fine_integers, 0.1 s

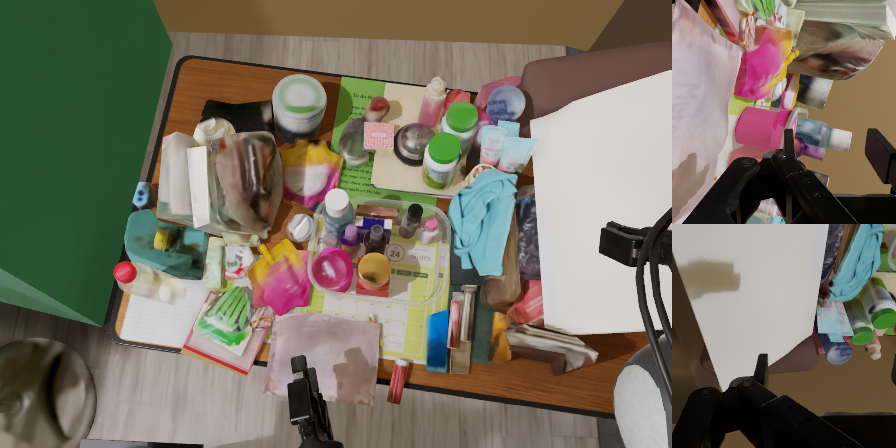R 349 -356 394, 48 0 -88, -2 100 -1, 88. L 196 40 138, 93 22 -29, 24 22 94, 55. Camera 148 -10 1034, 29 1 -96, 4 -100 0
34949,-35553,39361,-286,26383,-70,8760,19639,3980,13766,11212,16845,10984,5524

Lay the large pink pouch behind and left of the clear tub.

34950,-35554,39362,-286,26383,-70,8760,16990,4364,10534,12131,15872,10863,5012
